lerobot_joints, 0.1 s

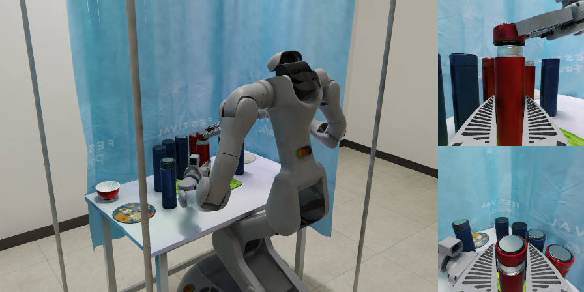R joints -73 -36 1 -127 24 -41 47, 509 -34 257, 47 82 -34, 87 -50 0, 61. L joints 82 27 21 -89 -22 -21 -29, 501 -7 122, 65 -76 -1, -76 -65 0, 56. Camera -1006 1162 897, 72 -61 -34, -65 -76 0
{"right_j1.pos": -73.5, "right_j2.pos": -35.5, "right_j3.pos": 0.9, "right_j4.pos": -127.1, "right_j5.pos": 24.1, "right_j6.pos": -41.4, "right_j7.pos": 47.5, "right_grip.pos": 51, "left_j1.pos": 82.2, "left_j2.pos": 27.5, "left_j3.pos": 21.5, "left_j4.pos": -89.4, "left_j5.pos": -21.6, "left_j6.pos": -21.3, "left_j7.pos": -29.1, "left_grip.pos": 47}

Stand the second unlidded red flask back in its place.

{"right_j1.pos": -73.0, "right_j2.pos": -35.7, "right_j3.pos": 1.3, "right_j4.pos": -127.8, "right_j5.pos": 24.6, "right_j6.pos": -42.7, "right_j7.pos": 47.6, "right_grip.pos": 17, "left_j1.pos": 82.0, "left_j2.pos": 27.5, "left_j3.pos": 21.5, "left_j4.pos": -89.3, "left_j5.pos": -21.7, "left_j6.pos": -21.5, "left_j7.pos": -29.3, "left_grip.pos": 13}
